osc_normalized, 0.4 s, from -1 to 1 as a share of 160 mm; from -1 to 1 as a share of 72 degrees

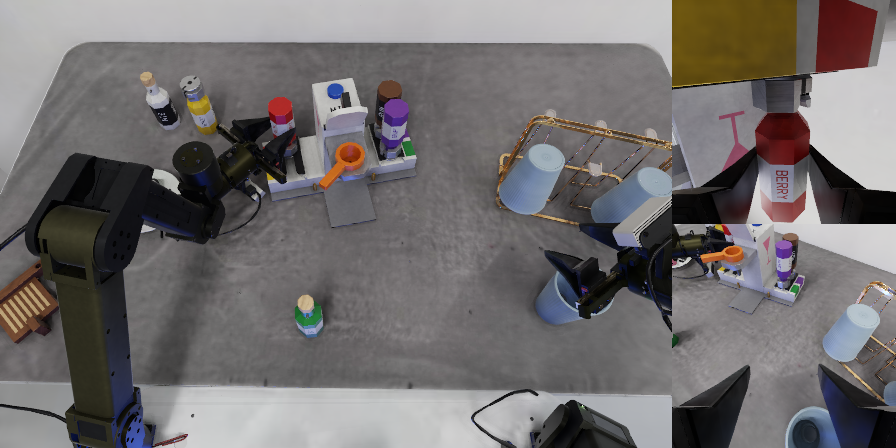R 233 -290 223, 64 46 -62, 58 -81 0, 58. L 513 112 109, 75 -66 -1, 66 75 0, 41. Camera -1 -3 726, 46 2 -89, 2 -100 -1

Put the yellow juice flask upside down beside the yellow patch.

[0.000, 0.000, 0.000, 0.000, 0.000, 0.000, -0.24, 0.001, 0.003, 0.009, -0.001, -0.004, -0.001, -0.15]
